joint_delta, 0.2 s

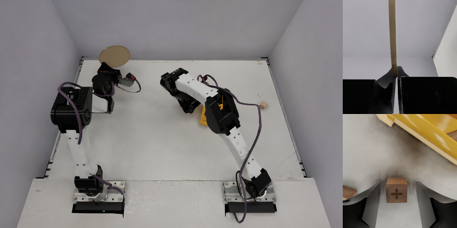R joints 36 148 128 -81 34 113, 406 -76 25, 20 -54 -82, -93 -37 2, 55. L joints 0 123 57 67 2 94, 562 340 159, 100 -1 -2, -2 0 -100, 5. Camera -115 15 870, 49 0 -87, 0 -100 0

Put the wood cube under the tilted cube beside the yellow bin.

R500464519466502499501 L500500500500500500495
